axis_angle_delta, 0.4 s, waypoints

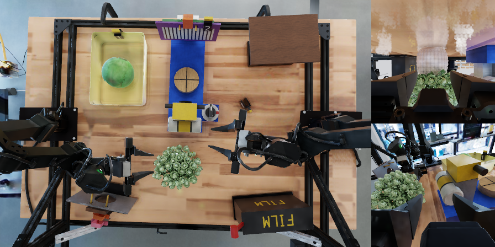R -37 -78 139, 12 95 -28, 97 -17 -15, 45. L -131 123 55, 0 -92 -39, 100 0 1, 50. Camera -14 -5 737, 3 2 -100, 2 -100 -2

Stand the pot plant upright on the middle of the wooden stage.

right position: -3.4 -0.5 -2.7; rotation: -0.35 0.22 0.91 6.8; gripper: 4.6
left position: 0.0 0.0 0.0; rotation: -0.67 0.74 0.06 0.1; gripper: 5.0
